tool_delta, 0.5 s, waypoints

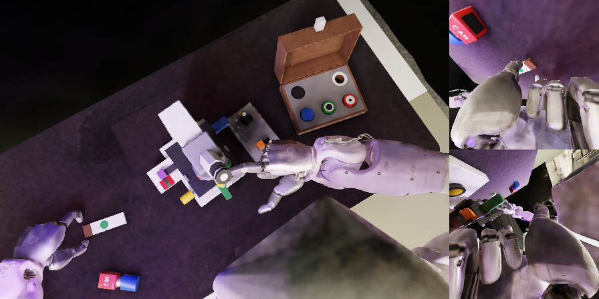R 51 797 69, -68 50 -53, 69 20 -70, 88, tips -68 -43 199, -68 -144 199, -28 -76 100, -9 -79 93, 10 -87 83. L -366 919 -24, 24 97 9, -32 0 95, 47, tips -55 68 199, -53 125 199, -23 75 103, -3 77 97, 16 85 87. Camera 952, 0 98 20, 100 0 0

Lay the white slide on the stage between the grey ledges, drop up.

R500500500500500500502t500499500 L500501523500490499502t500500500i500499500
